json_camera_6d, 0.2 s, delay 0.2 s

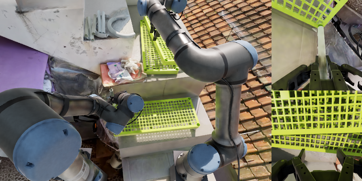R 109 -345 1006, -15 59 80, 17 81 -57, 75. L -138 37 962, -45 -6 89, -78 52 -36, 19. Camera 1019, 0 -57 -82
{"right": {"position": [0.109, -0.345, 1.006], "rotation": [0.974, -0.053, 0.218, 0.171, 0.807, -0.566], "gripper": 0.075}, "left": {"position": [-0.138, 0.037, 0.962], "rotation": [0.440, 0.852, 0.285, -0.776, 0.520, -0.358], "gripper": 0.019}}

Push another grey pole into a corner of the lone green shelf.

{"right": {"position": [0.109, -0.345, 1.006], "rotation": [0.974, -0.055, 0.218, 0.172, 0.807, -0.565], "gripper": 0.075}, "left": {"position": [-0.137, 0.039, 0.966], "rotation": [0.438, 0.853, 0.286, -0.776, 0.519, -0.359], "gripper": 0.000}}
